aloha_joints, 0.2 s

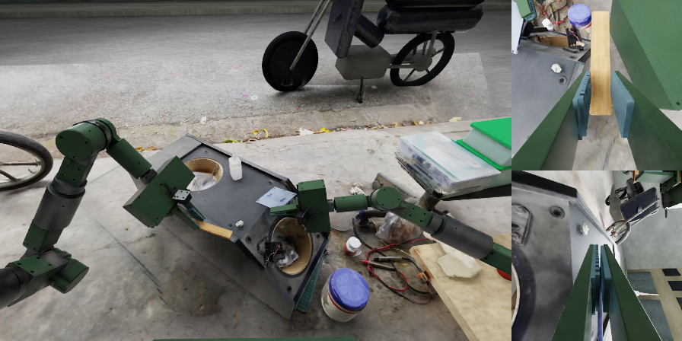R joints 151 -52 -159 -99 -59 -36 49, 536 -64 392, 8 96 -27, 27 24 93, 3. L joints -128 -78 125 -120 -74 111 32, 459 143 461, -19 -55 -82, -94 33 0, 19. Torso joints 184. Base. Camera 140 -3 933, 73 -1 -69, -1 -100 0
[-2.236, -1.370, 2.176, -2.098, -1.283, 1.930, 0.556, 0.22, 2.640, -0.912, -2.776, -1.733, -1.035, -0.622, 0.857, 0.03, 0.184, 0.000, 0.000, 0.000]

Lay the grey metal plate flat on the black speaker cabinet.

[-2.236, -1.370, 2.176, -2.098, -1.283, 1.930, 0.556, 0.08, 2.690, -1.049, -2.752, -1.601, -1.103, -0.708, 0.934, 0.00, 0.184, 0.000, 0.000, 0.000]
